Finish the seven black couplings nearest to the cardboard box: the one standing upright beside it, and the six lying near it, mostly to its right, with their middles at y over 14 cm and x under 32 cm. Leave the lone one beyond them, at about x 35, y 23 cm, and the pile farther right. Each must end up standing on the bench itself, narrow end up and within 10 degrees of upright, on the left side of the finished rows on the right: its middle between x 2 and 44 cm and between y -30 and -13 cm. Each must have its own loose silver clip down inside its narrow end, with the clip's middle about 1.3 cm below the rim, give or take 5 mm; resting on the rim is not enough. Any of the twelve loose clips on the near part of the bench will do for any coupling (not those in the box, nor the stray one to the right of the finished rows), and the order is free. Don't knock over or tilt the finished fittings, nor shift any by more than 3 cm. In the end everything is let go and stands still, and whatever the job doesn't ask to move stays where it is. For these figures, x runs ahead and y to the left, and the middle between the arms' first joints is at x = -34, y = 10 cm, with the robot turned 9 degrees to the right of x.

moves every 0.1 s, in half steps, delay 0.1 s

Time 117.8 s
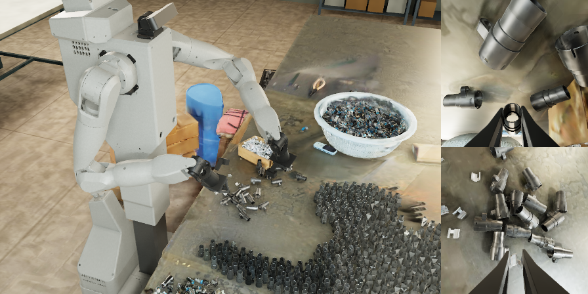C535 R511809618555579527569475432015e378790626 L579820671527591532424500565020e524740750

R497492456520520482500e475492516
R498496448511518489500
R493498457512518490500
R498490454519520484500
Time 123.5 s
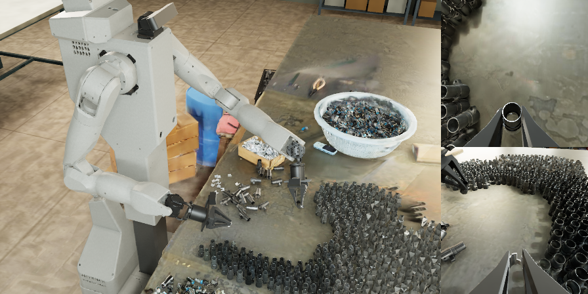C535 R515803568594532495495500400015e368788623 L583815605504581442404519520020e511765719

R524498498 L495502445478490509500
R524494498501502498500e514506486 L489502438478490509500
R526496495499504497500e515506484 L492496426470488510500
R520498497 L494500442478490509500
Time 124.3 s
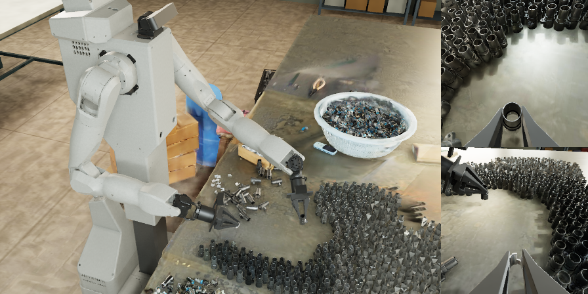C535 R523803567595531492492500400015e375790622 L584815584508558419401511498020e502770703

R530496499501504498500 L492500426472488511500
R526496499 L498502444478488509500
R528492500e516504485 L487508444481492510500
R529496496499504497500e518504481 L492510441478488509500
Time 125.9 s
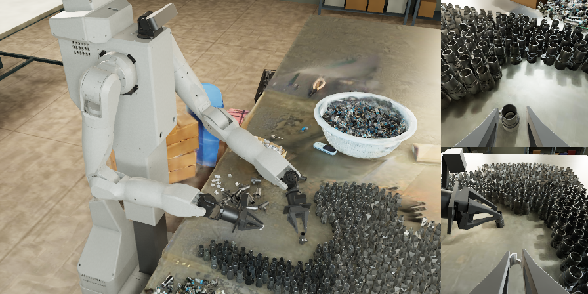C535 R545803564594529483482501402015e394793618 L581814569511542410401505491030e497771692

R537494499 L490496588525522473500
R534496500498504499500e526500482 L492500589525520473500
R534496494497506501500e524500477 L486500582524520475500
R533496493 L481500578524522475500
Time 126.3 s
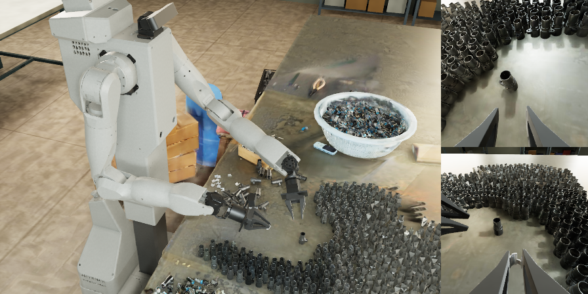C535 R551802564593529480478500402015e400793617 L579812585506555417403524508030e502772710

R530496490500506500500 L482500576524522475500
R528494494498506499500 L484500577526520476500
R527496497e522500487 L489500581526520476500
R527496502500504500500e521498484 L492492578524520475500
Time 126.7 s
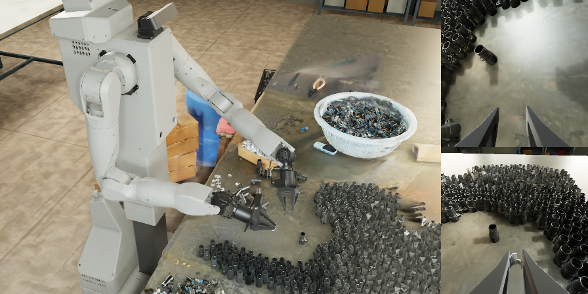C535 R556802562592530476475500403015e405793616 L573814599504568427411535528030e505769725

R527496495 L490492577524520475500
R524496492497504501500 L486494576524520475500
R524498494 L484496575526520476500
R522498498498504499500 L486496576527520474500
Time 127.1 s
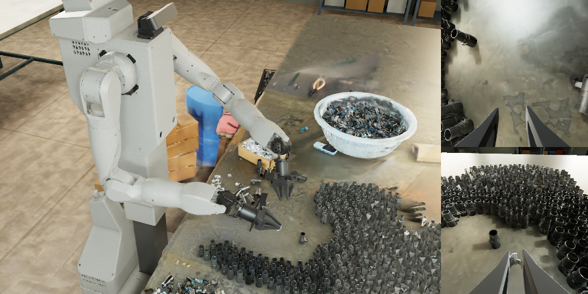C535 R560802562592530474473499404015e409793614 L569814613506579439423543548030e508764738

R522500500 L488494577527520474500
R521498501e515498484 L488492577526520476500
R521498501500502500500e512498479 L486494576526518476500
R518498498 L486494576526518476500e500472556
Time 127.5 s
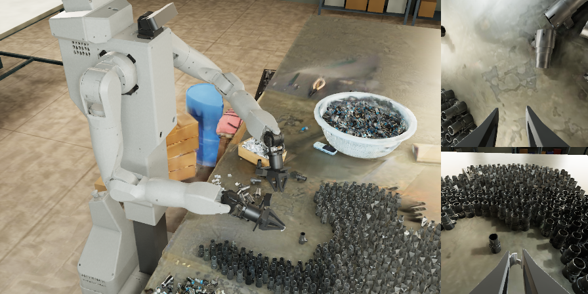C535 R564803563591531473472499404015e412793614 L565813627513588454439543566030e510758749

R516498491 L484494575526520476500
R517500496498504499500 L482498575526520476500
R522504500 L480502576528520476500
R526508505e518498486 L485498569526518478500
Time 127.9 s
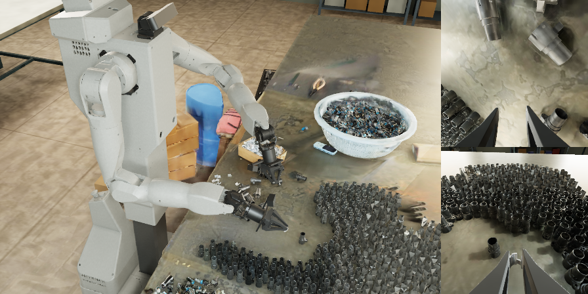C535 R567804562591531471470498405015e414792612 L562813642523592469456538581030e511753759

R521504508e513498482 L494494545515510484500
R516500502 L497496535511508487500
R511502489 L493504536513510488500
R513502494 L491506535515510489500
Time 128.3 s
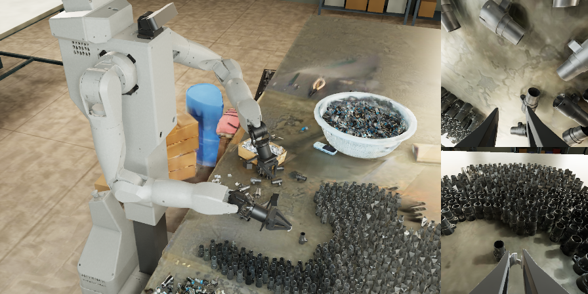C535 R570805564591531471470498404015e416792611 L560813651532592478467533589030e510749765

R511502498 L492504533512508490500
R509498499 L499500519507504494500
R509498499 L503504508
R508498501e504498484 L506510502
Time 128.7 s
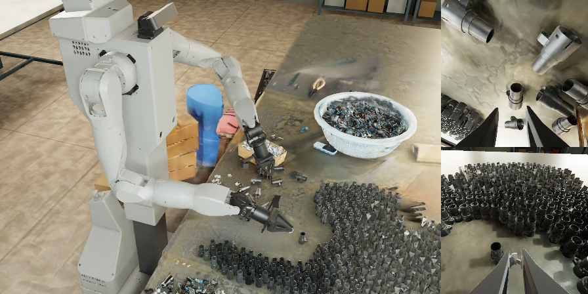C535 R571806563591531471470498405015e418792610 L559815656536592483472528592030e510747768

R510500502e504498482 L504514501
R510500502 L504516501501502498500
R507500492 L502516501
R507498494 L501516498
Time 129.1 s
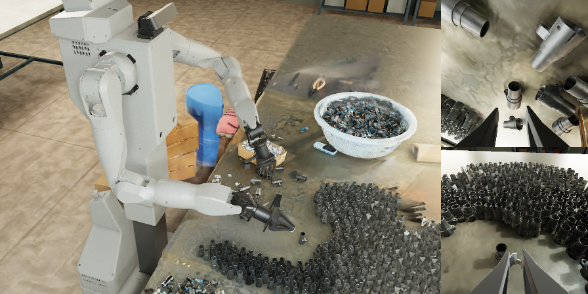C535 R573807565591531471471498404015e419792609 L561816657537592483473528592030e510747768

R506498496 L500510496
R503496497 L497506497
R501496496 L494504498
R501496496 L494504498
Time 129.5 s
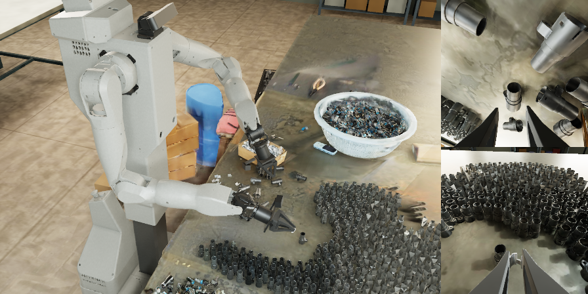C535 R574807565591531471470498405015e419792609 L562817657537591483473528592030e510747768

R503496497 L494504498
R501496496
R501496498
R500500500
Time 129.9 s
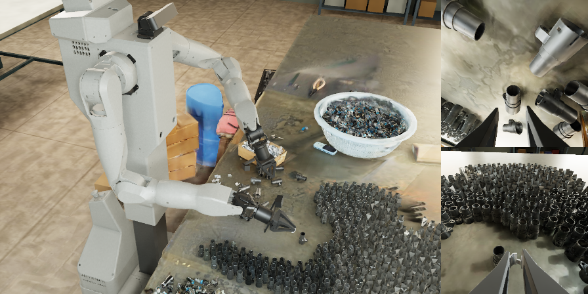C535 R574807564591530471470498405015e420792609 L561818656537592483473528592030e510747768

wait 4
R507504503 L505510498
R517510506499498502500 L510520497500502500500
R523512507 L510526495
R524510505 L509528499502502501500
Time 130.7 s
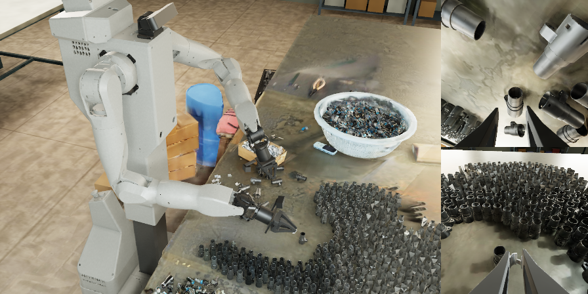C535 R575808564591531471470498405015e421791609 L562820656537591483474528592030e510748767

R524508505499500502500 L508528497
R524510509 L510526495
R524510511499500504500 L506516496
R524510509e521494489 L503506499
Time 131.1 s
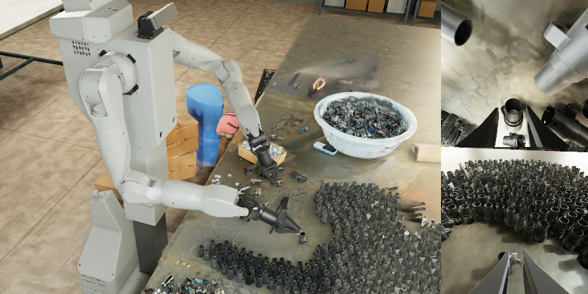C535 R580811565590532471470497405015e425790608 L564825655537591483475527593030e510750765

R522512508e518494486 L502500501500500500495
R521514506 L502500501500500500495
R513510494 L500500500500500500494
R511508498 L500500500500500500494
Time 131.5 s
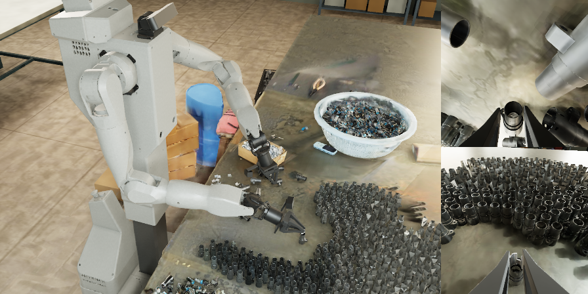C535 R584813568590532471471496404015e428789607 L564825655536592483475527593025e510750764

R509502504 L500498500500500500494
R507500503 L500500500500500500494
R507500505 L502500501500500500494
R509502505 L501500503500500500495
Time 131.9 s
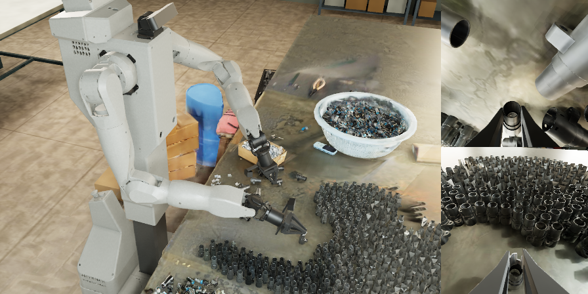C535 R585814567590532471470496405015e430789607 L564825655536592483475527593019e510750764

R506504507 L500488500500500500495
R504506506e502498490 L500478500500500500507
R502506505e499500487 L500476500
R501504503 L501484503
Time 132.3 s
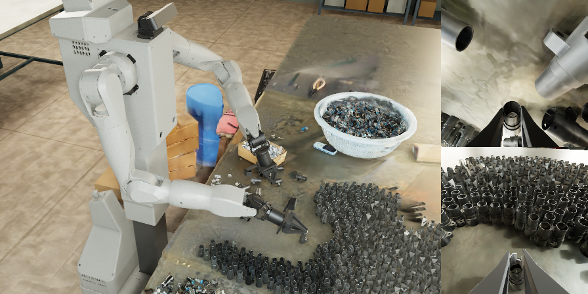C535 R586814569590532471470497405015e431789607 L563824655536592483475527593019e510750764

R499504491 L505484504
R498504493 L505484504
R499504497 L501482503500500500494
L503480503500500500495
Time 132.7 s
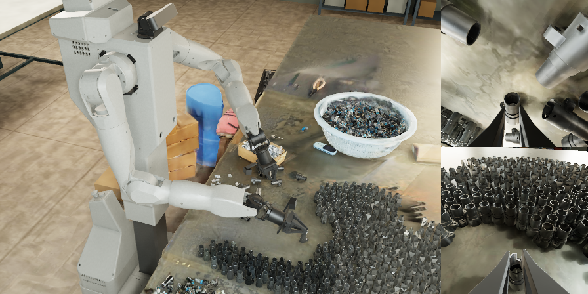C535 R586814569590532471471496404015e431789606 L563822655536592483476527593015e510749765

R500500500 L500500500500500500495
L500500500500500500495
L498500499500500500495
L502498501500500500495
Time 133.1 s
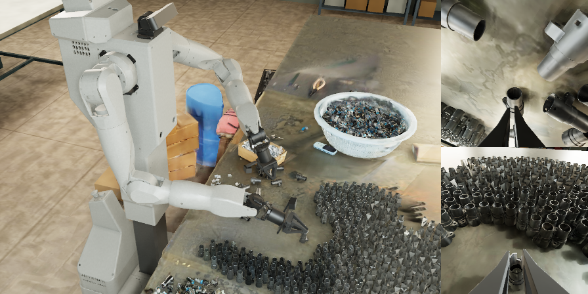C535 R586814569590532471471496404015e431789606 L563820655536592483476527593003e510748766

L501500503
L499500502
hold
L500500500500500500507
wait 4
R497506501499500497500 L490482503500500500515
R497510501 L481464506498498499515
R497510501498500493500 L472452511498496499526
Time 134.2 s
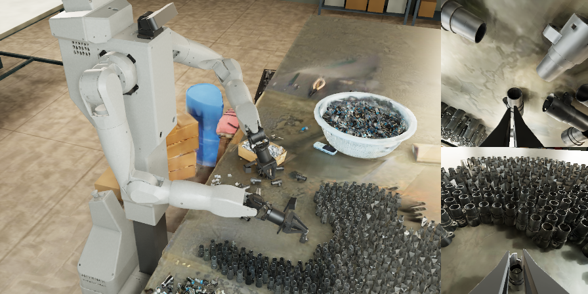C535 R587814569590531471471496405015e431789606 L561819655536592482477527593008e510748766

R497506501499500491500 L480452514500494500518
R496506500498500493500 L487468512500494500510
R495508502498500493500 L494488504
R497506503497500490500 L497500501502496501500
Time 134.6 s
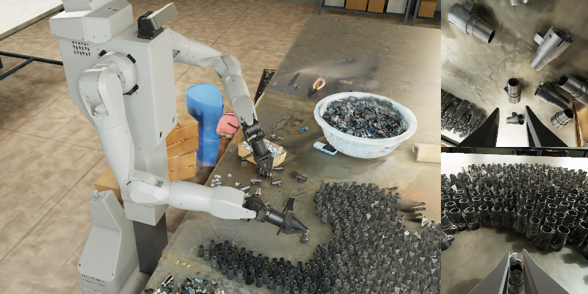C535 R587814569592526470470497405015e430789606 L557812656537591483474528592029e510746769

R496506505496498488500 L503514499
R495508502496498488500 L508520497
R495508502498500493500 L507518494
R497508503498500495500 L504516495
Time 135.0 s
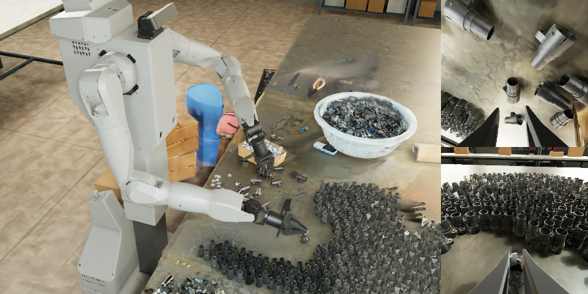C535 R586814568594518470470498405015e430789606 L559813656537592484472527592029e510746768

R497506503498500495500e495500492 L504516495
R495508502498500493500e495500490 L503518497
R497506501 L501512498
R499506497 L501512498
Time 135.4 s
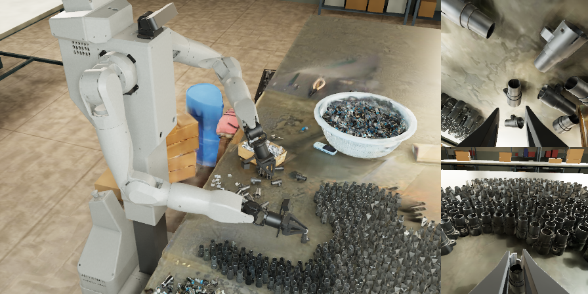C535 R586814569594513470470498405015e429789605 L560815656537592484471528592029e510747767

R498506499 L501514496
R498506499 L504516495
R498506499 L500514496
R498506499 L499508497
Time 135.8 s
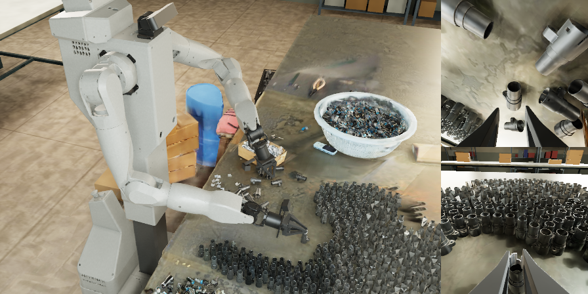C535 R586814569594513470470498405015e429789605 L561817655537592484471528592029e510748767

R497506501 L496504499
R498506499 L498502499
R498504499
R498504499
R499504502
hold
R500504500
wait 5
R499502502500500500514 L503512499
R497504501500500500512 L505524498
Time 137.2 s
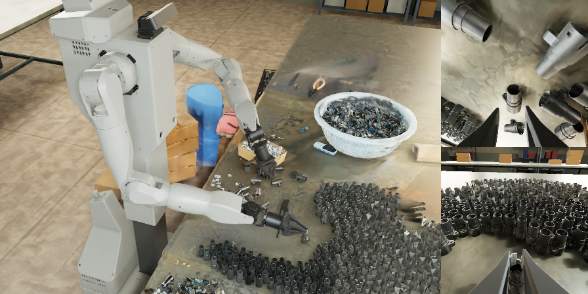C535 R586814569594513470470498405017e429789605 L561818655537592484472528592029e510748766

R498502499500500500508 L505532498501500498500
L504532495
L507528494
L511526493
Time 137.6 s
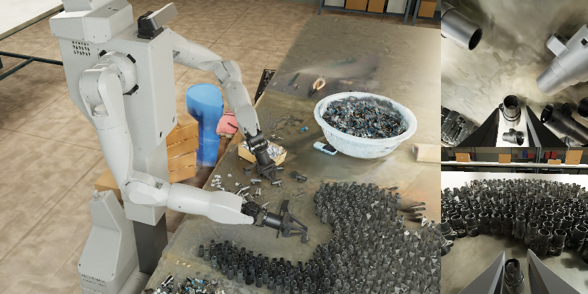C535 R586814568594513469469498405026e429789605 L562823654538591484472528592029e510750764

R492494503 L508514497
R486484508 L503506499
R471464515 L500500500500500500495
R461444519 L500500500500500500495
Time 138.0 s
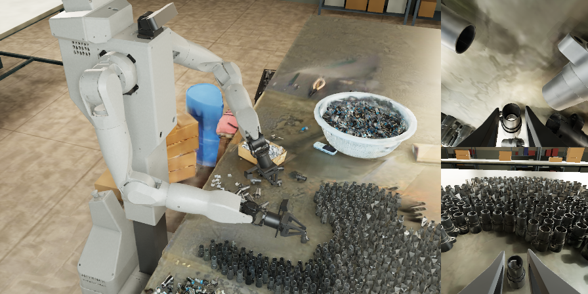C535 R584815570594516470470498405026e426790605 L564826654538591484472528592028e510751763

R465426525492486486500 L500500500500500500494
R474428529486472480500 L500498500500500500494
R474438518480468480500 L498498499500500500494
R473440509480470480500 L500500500500500500495
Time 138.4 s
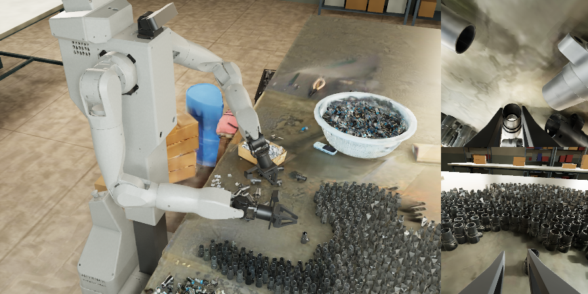C535 R577808578598510482483495402026e416791602 L564826654538591484472528592020e510751763

R473444520480466480500
R474444529480464480500
R473450531480466480500 L500484500500500500507
R473454532479466481500 L500470500
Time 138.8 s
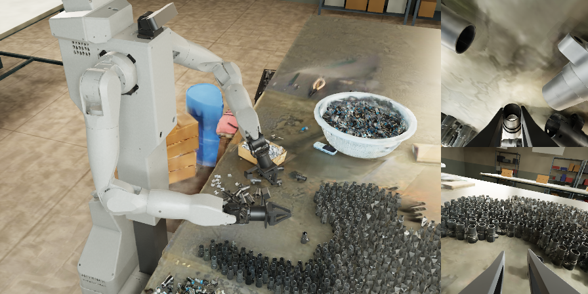C535 R571803582600500505505484401026e409790591 L564826654538591484472528592019e510751763

R471460532477466481500 L500460500
R470460534477466481500 L503458503
R470462534479466481500 L511468504
R471462536479466483500 L509484504
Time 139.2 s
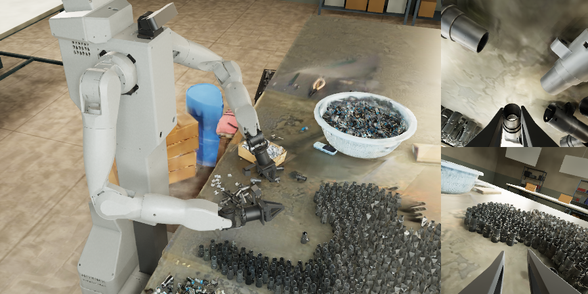C535 R564801590595495529526470408026e405788582 L562821653537591484473527592019e510750764

R471464536477466483500 L505496504
R473462537477466481500 L503498503
R474462535477464481500 L503498503
R473466537477464483500 L503498503
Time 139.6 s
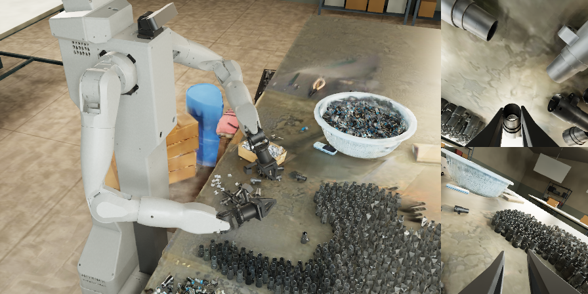C535 R557800598585494552545456422026e403785574 L563819653538591484473528592019e510749764

R473468537474466484500 L503500503
R472468534475468482500
R471468538475466482500
R472468541476466484500
